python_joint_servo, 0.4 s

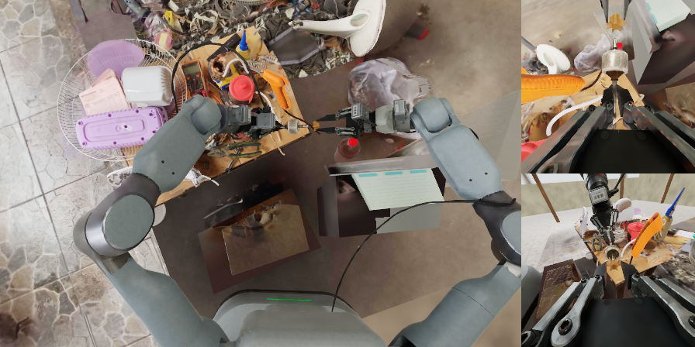R joints -148 -49 95 63 81 8 -64, 593 -60 105, 3 91 -41, 100 -4 0, 28. L joints 124 61 -60 -76 -85 -12 44, 597 53 61, 15 -71 -69, -99 -4 -17, 7. Camera 278 107 1055, 17 0 -99, 2 -100 0
right.servo_j([-2.583, -0.848, 1.666, 1.104, 1.416, 0.145, -1.122])
right.gripper.move(0.028)
left.servo_j([2.166, 1.071, -1.052, -1.322, -1.487, -0.214, 0.764])
left.gripper.move(0.007)

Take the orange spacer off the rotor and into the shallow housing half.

right.servo_j([-2.583, -0.848, 1.666, 1.103, 1.416, 0.147, -1.121])
right.gripper.move(0.000)
left.servo_j([2.128, 1.213, -1.027, -1.314, -1.458, -0.053, 0.727])
left.gripper.move(0.000)
